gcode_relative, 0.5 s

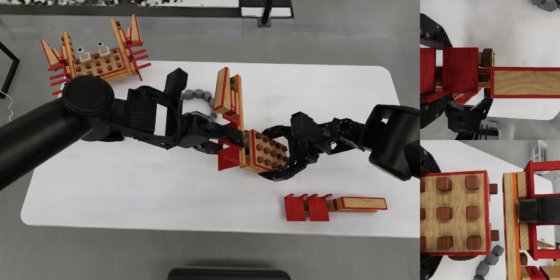R 438 -41 84, -1 73 -69, 100 1 0, 95. L 437 36 171, 2 -72 -70, 1 -70 72, 66. Camera 213 86 740, 39 1 -92, 2 -100 0

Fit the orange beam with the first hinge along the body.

T1 G91 G1 X0.0 Y0.0 Z0.0 A0.0 B0.0 C0.0 S54.1
T2 G91 G1 X0.0 Y-6.0 Z-6.1 A0.0 B0.0 C0.0 S24.5
